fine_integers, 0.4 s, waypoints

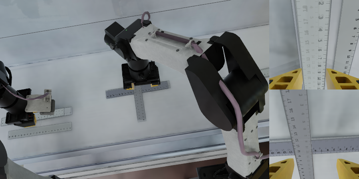R 310 -17 45, -3 -2 -100, -5 -100 2, 53. L 271 343 29, -7 -3 -100, -100 1 7, 27. Camera 9 -3 717, 39 2 -92, -14 -99 -8
31041,-1749,4471,31180,-795,-529,5337,27067,34326,2893,21671,-21767,-511,2724

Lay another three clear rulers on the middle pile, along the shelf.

30950,-7798,6892,31050,-4494,-255,5386,28568,31476,6348,22026,-22148,-99,2190
